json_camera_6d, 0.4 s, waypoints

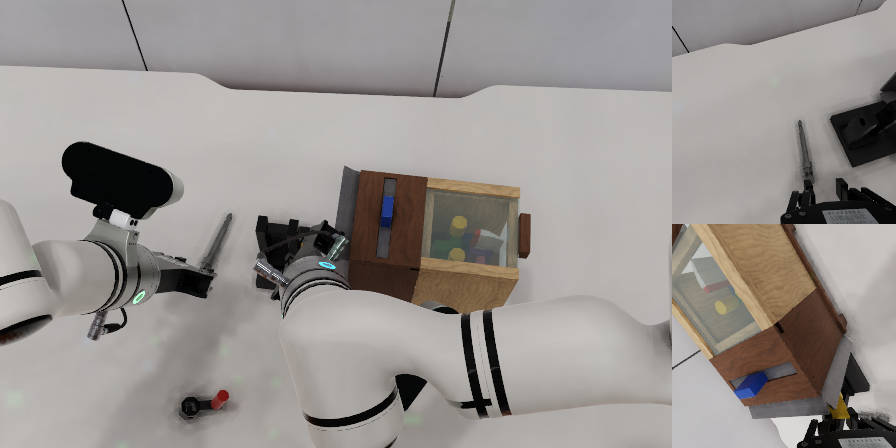R -35 29 725, -15 -19 97, -57 82 7, 19. L -157 51 773, 18 4 98, 93 33 -18, 29. Camera 776, 0 -46 -89
{"right": {"position": [-0.035, 0.029, 0.725], "rotation": [0.809, 0.541, 0.230, -0.569, 0.819, 0.073], "gripper": 0.019}, "left": {"position": [-0.157, 0.051, 0.773], "rotation": [0.332, -0.943, -0.019, 0.926, 0.330, -0.184], "gripper": 0.029}}

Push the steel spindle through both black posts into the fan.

{"right": {"position": [-0.036, 0.019, 0.733], "rotation": [0.814, 0.534, 0.230, -0.562, 0.824, 0.076], "gripper": 0.007}, "left": {"position": [-0.159, 0.052, 0.784], "rotation": [0.298, -0.954, -0.017, 0.940, 0.297, -0.166], "gripper": 0.029}}
